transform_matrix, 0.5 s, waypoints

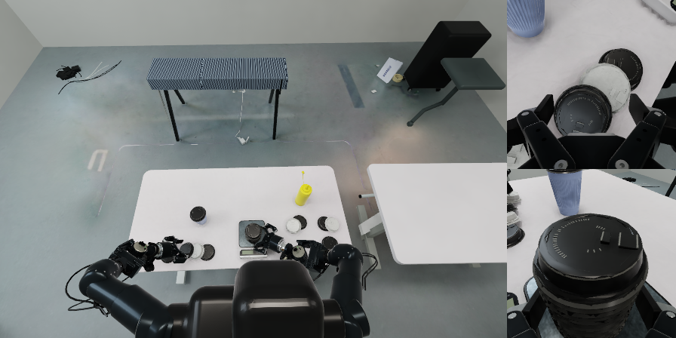R 345 -13 66, 45 78 -44, 86 -50 0, 87. L 282 327 60, 22 -57 -79, -78 -59 21, 87. Camera 56 4 1252, 49 -1 -87, -2 -100 1
right matrix: 0.217 0.864 0.454 0.345 0.379 -0.503 0.776 -0.013 0.899 0.003 -0.437 0.066; gripper: 0.087
left matrix: 0.589 -0.777 0.221 0.282 -0.572 -0.594 -0.566 0.327 0.571 0.207 -0.794 0.060; gripper: 0.087

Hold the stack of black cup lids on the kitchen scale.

right matrix: 0.217 0.864 0.454 0.346 0.379 -0.503 0.777 -0.010 0.899 0.003 -0.437 0.066; gripper: 0.076
left matrix: 0.609 -0.767 0.205 0.281 -0.576 -0.604 -0.551 0.344 0.546 0.218 -0.809 0.050
